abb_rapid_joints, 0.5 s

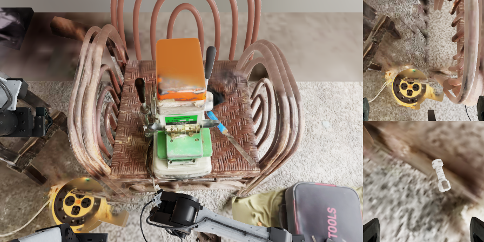R joints 73 178 73 49 25 30, 188 62 90, 56 37 -75, 56 -83 1, 82. L joints 14 76 98 -83 6 11, 276 359 708, 49 1 -87, 2 -100 -1, 98. Camera -26 -34 1268, 48 1 -88, 1 -100 0
T_ROB_R: MoveAbsJ [72.8,177.7,73.5,48.9,25.2,30.4], vmax, fine, tool0;
T_ROB_R: g_MoveTo 81.5;
T_ROB_L: MoveAbsJ [13.6,76.3,98.0,-82.9,5.7,11.3], vmax, fine, tool0;
T_ROB_L: g_MoveTo 98.2;

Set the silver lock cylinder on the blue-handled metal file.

T_ROB_R: MoveAbsJ [69.7,180.4,77.8,47.3,21.7,27.0], vmax, fine, tool0;
T_ROB_R: g_MoveTo 82.2;
